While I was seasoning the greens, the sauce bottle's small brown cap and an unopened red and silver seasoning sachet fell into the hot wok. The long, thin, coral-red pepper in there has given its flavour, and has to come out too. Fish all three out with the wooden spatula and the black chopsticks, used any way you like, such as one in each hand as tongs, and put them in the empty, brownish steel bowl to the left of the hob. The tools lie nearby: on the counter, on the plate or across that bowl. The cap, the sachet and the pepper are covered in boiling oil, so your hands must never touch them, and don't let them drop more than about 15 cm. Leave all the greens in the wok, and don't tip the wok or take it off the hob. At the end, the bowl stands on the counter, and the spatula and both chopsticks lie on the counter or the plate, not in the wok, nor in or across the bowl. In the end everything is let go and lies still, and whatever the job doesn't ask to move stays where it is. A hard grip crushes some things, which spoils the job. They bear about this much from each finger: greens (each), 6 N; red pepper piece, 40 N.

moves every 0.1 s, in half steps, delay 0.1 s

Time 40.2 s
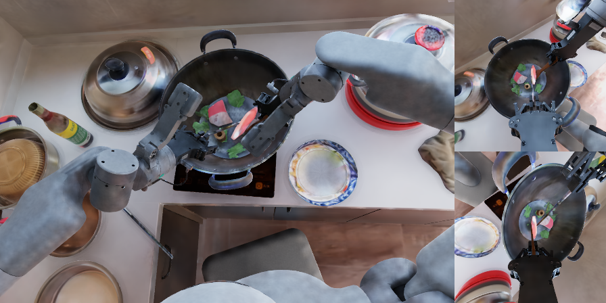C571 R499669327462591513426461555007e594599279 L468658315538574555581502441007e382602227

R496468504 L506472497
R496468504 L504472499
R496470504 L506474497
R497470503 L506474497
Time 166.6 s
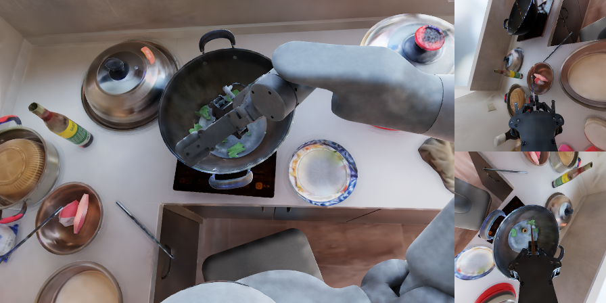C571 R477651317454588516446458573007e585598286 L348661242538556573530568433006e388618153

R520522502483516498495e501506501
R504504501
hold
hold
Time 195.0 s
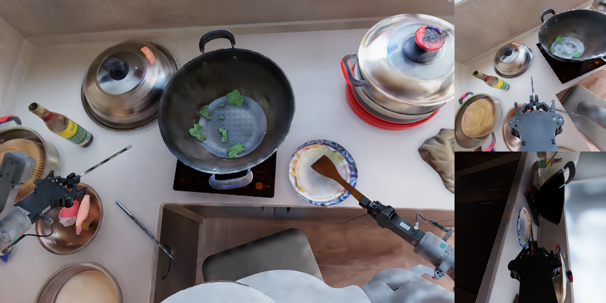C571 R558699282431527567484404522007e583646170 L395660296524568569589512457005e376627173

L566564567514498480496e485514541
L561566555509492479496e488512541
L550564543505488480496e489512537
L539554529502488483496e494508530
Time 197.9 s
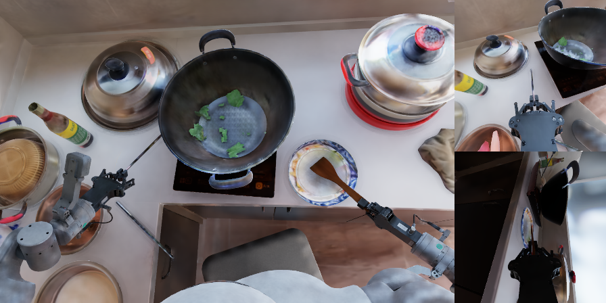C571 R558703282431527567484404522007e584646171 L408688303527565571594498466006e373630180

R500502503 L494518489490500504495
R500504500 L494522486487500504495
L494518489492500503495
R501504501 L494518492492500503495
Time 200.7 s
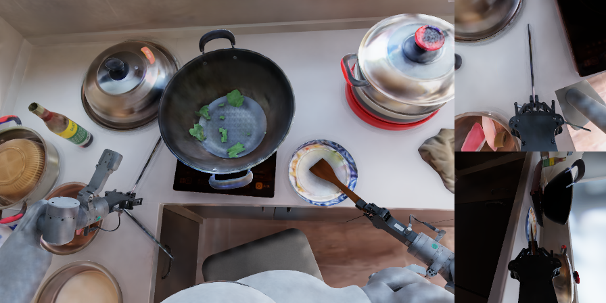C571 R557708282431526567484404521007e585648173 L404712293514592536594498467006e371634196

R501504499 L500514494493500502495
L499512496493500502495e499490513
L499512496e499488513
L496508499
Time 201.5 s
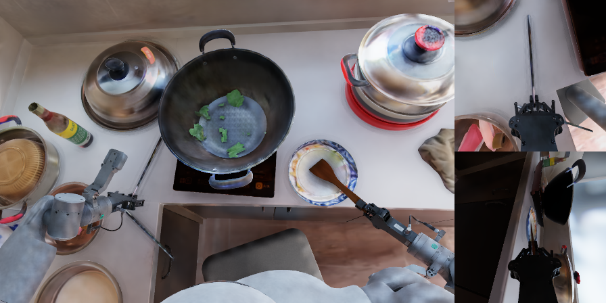C571 R558708282431527567484404522007e585648173 L404715292513594532594498467006e371633199

R500502500 L499510496496500501495
L499510496
L499510496494500500495e500488511
L499510496e500486514
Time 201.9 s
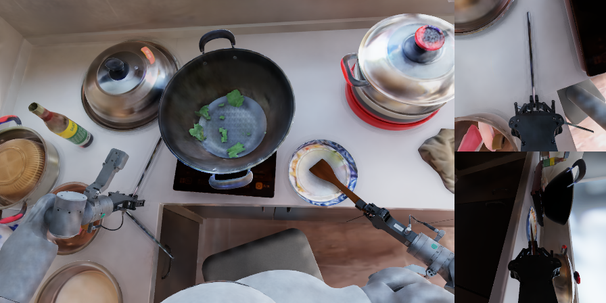C571 R558708282431527567484404522007e585648173 L404717292513595529594498467006e371632201

L497506500
L499506499496500501495
R500502500 L500506497
L499504499
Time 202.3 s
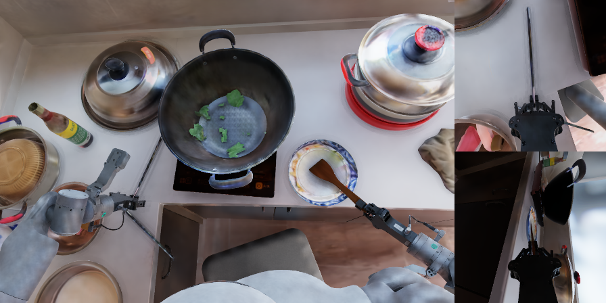C571 R558708282431527567484404522007e585648173 L404718292512595528594498467005e371631202

L499504499
L499504499
L499502499
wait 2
R500500500500500500530 L499502499500500500517
R500500500500500500530 L499502499500500500517
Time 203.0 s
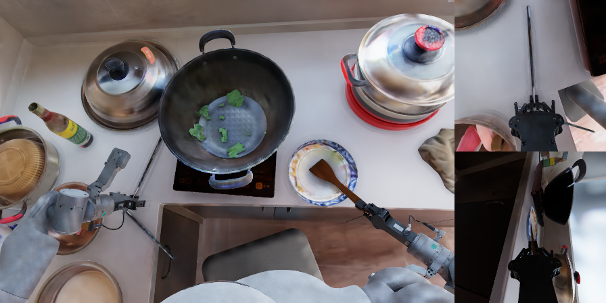C571 R558708282431527567484404522011e585648173 L404718291512596527594498467007e371631203

R500500500500500500524 L500500500500500500514
R500500500500500500506
hold
hold
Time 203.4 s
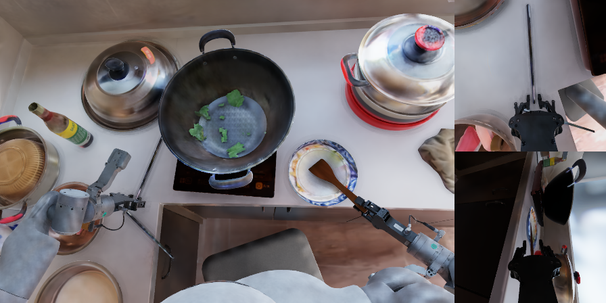C571 R558708282431527567484404522035e585648173 L404718291512596527594498467021e371631203

hold
R508502491 L500488500
R515504484 L500480500
R518504484 L500478503
R517502486 L501480501
R515502484 L501480499
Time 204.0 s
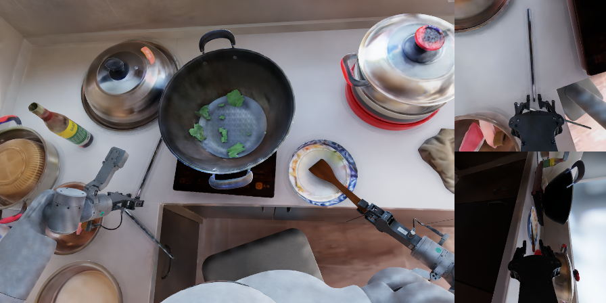C571 R560709279431526567484404521035e585647172 L403715291512596527594498467021e371630202

R515502484 L500480500
R512502487 L501484501e500480500
R511500488 L503486500e500478503
R511500488 L500486500
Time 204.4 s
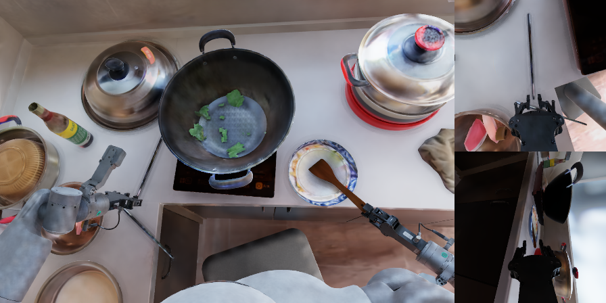C571 R563709277431526567484404521035e585646172 L403712291512596527595497467021e371628202

R511500488 L501486501
R510500490 L503490500
R508498491 L503490500
R507498493 L503490500
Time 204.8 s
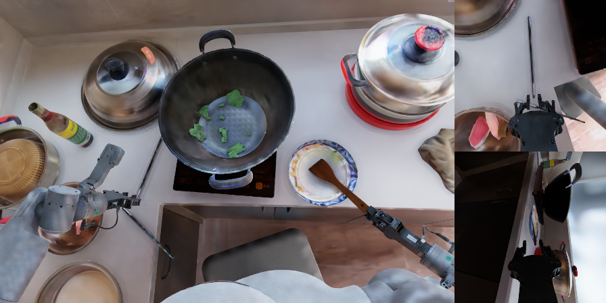C571 R564708275431526567484404521035e585644172 L403709291512596527594498467021e371626202

R506500494 L501492499e501482501
R511494488 L501484499e500478500
R517488483 L501476499
R517490486 L504478501
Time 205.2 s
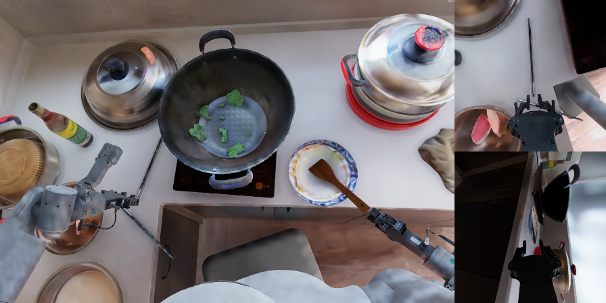C571 R566707273431526567484403521035e586643171 L403706291511596527595498467021e371624202

R508496491 L503490500
R503498497
hold
hold
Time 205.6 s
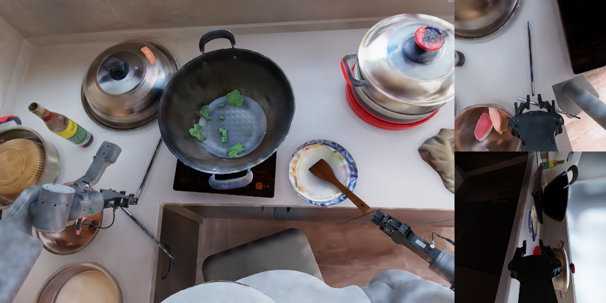C571 R567706273431526567484404521035e586641171 L403705291512596527594498467021e371624201

hold
hold
hold
hold
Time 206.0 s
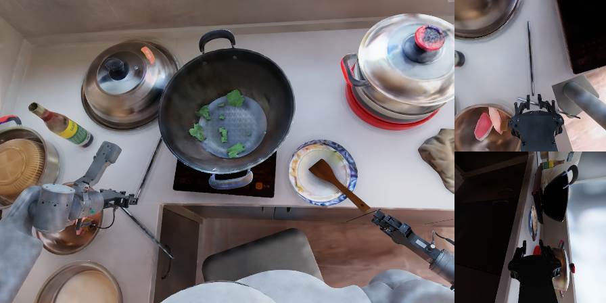C571 R567706273431527567484404522035e586641171 L404705291512596527594498467021e371624201

hold
hold
hold
hold
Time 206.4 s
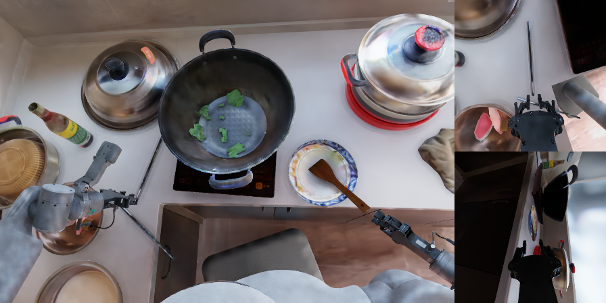C571 R567706273431527567484404522035e586641171 L404705291512596527594498467021e371624201

hold
hold
hold
hold
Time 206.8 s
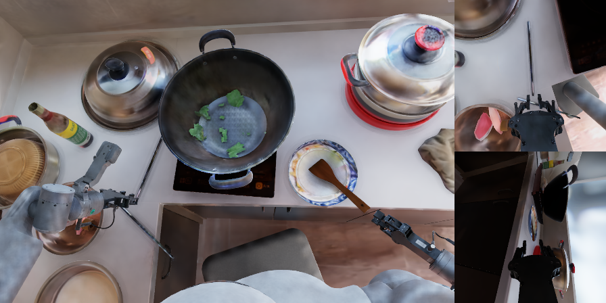C571 R567706273431527567484404522035e586641171 L404705291512596527594498467021e371624201

done
